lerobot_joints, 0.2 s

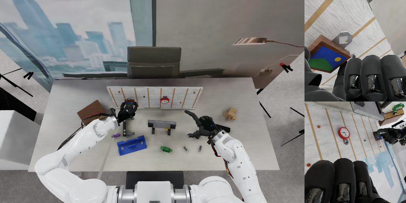R joints -130 -42 110 -124 -23 -23 6, 358 -205 280, 6 85 -52, -99 -2 -15, 97, tips -70 -82 193, -62 -219 197, -19 -118 105, -9 -115 98, 5 -116 88. L joints 47 -33 -13 -88 157 22 11, 546 142 201, 99 -3 -16, -3 -100 1, 55, tips -38 116 206, -26 182 199, -13 122 113, 1 121 103, 13 122 90. Camera 22 -5 1233, 45 1 -89, -2 -100 -2
{"right_j1.pos": -129.7, "right_j2.pos": -41.9, "right_j3.pos": 109.7, "right_j4.pos": -124.2, "right_j5.pos": -22.8, "right_j6.pos": -23.1, "right_j7.pos": 5.6, "right_grip.pos": 100, "right_thumb_x.pos": -70.3, "right_thumb_y.pos": -82.1, "right_thumb_z.pos": 192.9, "right_index_x.pos": -61.8, "right_index_y.pos": -218.8, "right_index_z.pos": 197.0, "right_middle_x.pos": -19.1, "right_middle_y.pos": -117.6, "right_middle_z.pos": 104.5, "right_ring_x.pos": -8.5, "right_ring_y.pos": -115.4, "right_ring_z.pos": 98.3, "right_little_x.pos": 4.7, "right_little_y.pos": -116.2, "right_little_z.pos": 88.0, "left_j1.pos": 46.8, "left_j2.pos": -33.3, "left_j3.pos": -13.1, "left_j4.pos": -88.5, "left_j5.pos": 157.2, "left_j6.pos": 22.2, "left_j7.pos": 10.6, "left_grip.pos": 60, "left_thumb_x.pos": -38.1, "left_thumb_y.pos": 115.6, "left_thumb_z.pos": 205.9, "left_index_x.pos": -25.9, "left_index_y.pos": 182.3, "left_index_z.pos": 198.9, "left_middle_x.pos": -13.0, "left_middle_y.pos": 121.8, "left_middle_z.pos": 113.2, "left_ring_x.pos": 1.2, "left_ring_y.pos": 121.0, "left_ring_z.pos": 102.7, "left_little_x.pos": 13.2, "left_little_y.pos": 122.0, "left_little_z.pos": 90.4}

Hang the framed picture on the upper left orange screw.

{"right_j1.pos": -129.7, "right_j2.pos": -41.9, "right_j3.pos": 109.7, "right_j4.pos": -124.2, "right_j5.pos": -22.8, "right_j6.pos": -23.1, "right_j7.pos": 5.6, "right_grip.pos": 100, "right_thumb_x.pos": -70.3, "right_thumb_y.pos": -82.1, "right_thumb_z.pos": 192.9, "right_index_x.pos": -61.8, "right_index_y.pos": -218.8, "right_index_z.pos": 197.0, "right_middle_x.pos": -19.1, "right_middle_y.pos": -117.6, "right_middle_z.pos": 104.5, "right_ring_x.pos": -8.5, "right_ring_y.pos": -115.4, "right_ring_z.pos": 98.3, "right_little_x.pos": 4.7, "right_little_y.pos": -116.2, "right_little_z.pos": 88.0, "left_j1.pos": 46.1, "left_j2.pos": -30.0, "left_j3.pos": -13.8, "left_j4.pos": -88.2, "left_j5.pos": 155.2, "left_j6.pos": 24.9, "left_j7.pos": 13.3, "left_grip.pos": 14, "left_thumb_x.pos": -38.3, "left_thumb_y.pos": 115.9, "left_thumb_z.pos": 205.8, "left_index_x.pos": -26.1, "left_index_y.pos": 182.5, "left_index_z.pos": 198.9, "left_middle_x.pos": -13.0, "left_middle_y.pos": 121.8, "left_middle_z.pos": 113.2, "left_ring_x.pos": 1.2, "left_ring_y.pos": 121.0, "left_ring_z.pos": 102.6, "left_little_x.pos": 13.2, "left_little_y.pos": 122.0, "left_little_z.pos": 90.4}
